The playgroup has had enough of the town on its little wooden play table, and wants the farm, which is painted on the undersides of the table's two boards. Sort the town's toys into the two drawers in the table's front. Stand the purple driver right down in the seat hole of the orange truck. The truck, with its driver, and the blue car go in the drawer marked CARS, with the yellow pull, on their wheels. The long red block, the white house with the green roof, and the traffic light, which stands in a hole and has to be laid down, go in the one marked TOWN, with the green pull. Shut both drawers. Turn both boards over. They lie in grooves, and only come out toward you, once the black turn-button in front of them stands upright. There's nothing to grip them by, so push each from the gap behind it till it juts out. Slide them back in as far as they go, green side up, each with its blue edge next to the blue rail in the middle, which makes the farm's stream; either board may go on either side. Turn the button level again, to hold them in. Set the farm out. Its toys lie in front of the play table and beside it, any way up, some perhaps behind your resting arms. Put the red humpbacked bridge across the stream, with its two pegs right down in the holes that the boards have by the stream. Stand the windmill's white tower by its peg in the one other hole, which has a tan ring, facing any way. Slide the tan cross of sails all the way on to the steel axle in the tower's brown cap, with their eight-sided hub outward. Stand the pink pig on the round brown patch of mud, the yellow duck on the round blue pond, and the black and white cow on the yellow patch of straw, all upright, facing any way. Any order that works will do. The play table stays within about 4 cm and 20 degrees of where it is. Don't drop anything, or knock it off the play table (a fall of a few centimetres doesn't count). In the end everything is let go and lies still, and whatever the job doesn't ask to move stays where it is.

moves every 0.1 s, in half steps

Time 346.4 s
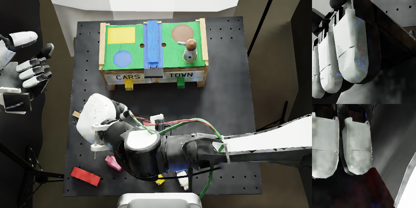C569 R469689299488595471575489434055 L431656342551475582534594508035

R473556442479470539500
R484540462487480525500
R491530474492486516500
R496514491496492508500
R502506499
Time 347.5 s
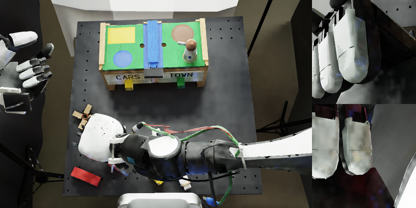C569 R464698290474587457586500449056 L431656342551475582534594508035

R500530500
R500540497
R500536497
R499528496
R496514495502498499460
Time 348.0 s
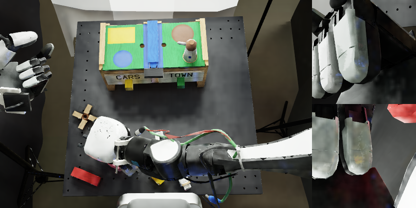C569 R465705290474587457585500448056 L431656342551475582534594508035

R496504498502500499460
R495500496500500500460
R496500495500500500466
R498500497500498500482
R498500497
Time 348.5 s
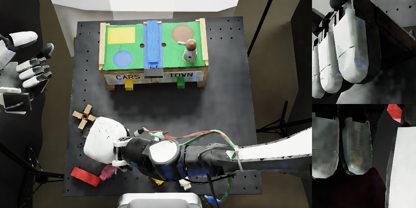C569 R465706291475587458585500448000 L431656342551475582534594508035

R498500497
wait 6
R500492500
R500482500
R499466496500502500514
R498452491498502501511
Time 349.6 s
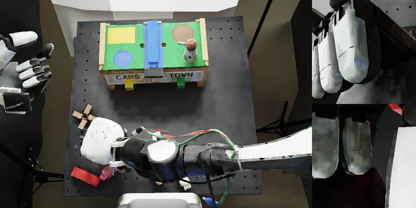C569 R464702289475587457586499449002 L431656342551475582534594508035

R501448484498502501529
R502450483501502502527
R503464485501500502530
R503476488500500500523
R504488495500502500516
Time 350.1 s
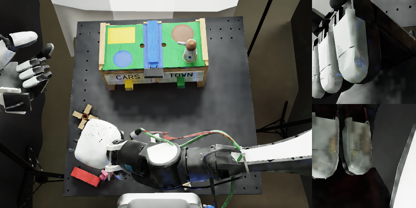C569 R464693285474586457586500449030 L431656342551475582534594508035

R503496500502502499511
R504498502502500499508
R502498503500500500506
R501498502500500500505
R502500503500502500505
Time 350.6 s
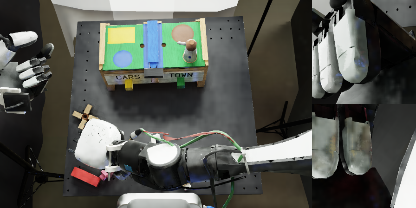C569 R464693285475587457586500449035 L431656342551475582534594508035

R501500502500502500505
R499504498500506500500
R496510498500514500500
R492516496502520499500
R487522490500522497500
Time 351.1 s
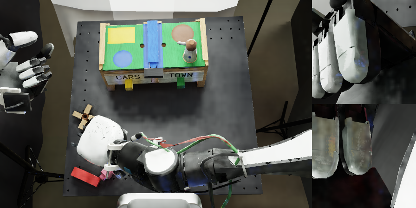C569 R464695287469587461578500438035 L431656342551475582534594508035

R485520487500520500500
R485516487500516500500
R491510492502508499500
R494504495
R495502496
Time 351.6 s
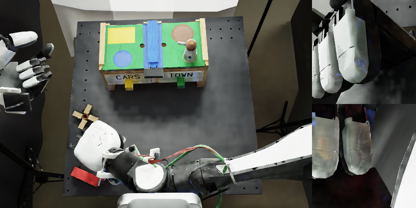C569 R462697285466587464573500431035 L431656342551475582534594508035

hold
hold
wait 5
R500508500
R500516500
R502530499
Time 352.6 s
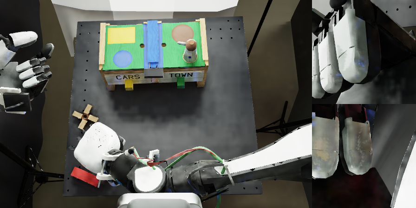C569 R462699285466587464572500431035 L431656342551475582534594508035

R502538499
R502534499
R500526500
R499514498498500501463
R497506500500500500463
